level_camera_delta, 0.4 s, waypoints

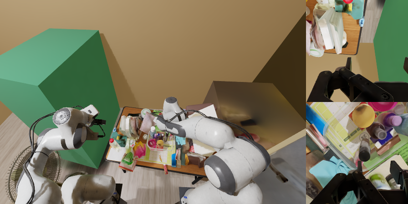R 126 925 531, 1 100 -1, -69 2 73, 51. L -352 741 466, 1 88 47, -100 0 2, 88. Camera 1123, 1 75 66, 100 -2 0

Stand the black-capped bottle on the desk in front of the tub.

R509511492502502501499 L500500500500500500501
